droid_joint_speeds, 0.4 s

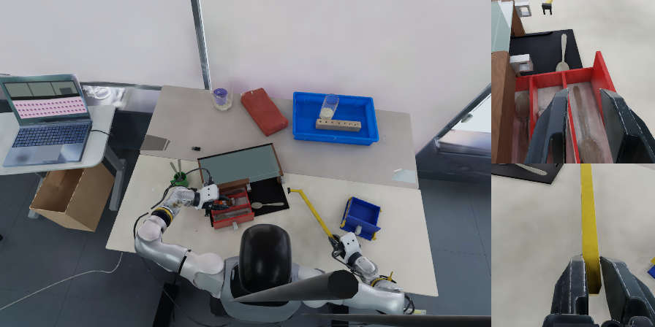R joints 44 -94 22 -4 67 -47 19, 183 -259 55, 73 47 -50, 55 -84 1, 12. L joints -69 87 -90 0 -70 -18 -55, 258 118 128, 13 -87 -47, -99 -14 -1, 23. Camera -101 41 1093, 48 2 -88, 7 -100 1

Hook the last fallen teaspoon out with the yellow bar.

[-0.18, 0.08, -0.01, 0.21, 0.15, 0.14, 0.28, 1.00, 0.00, 0.00, 0.00, 0.00, 0.00, 0.00, 0.00, 0.71]
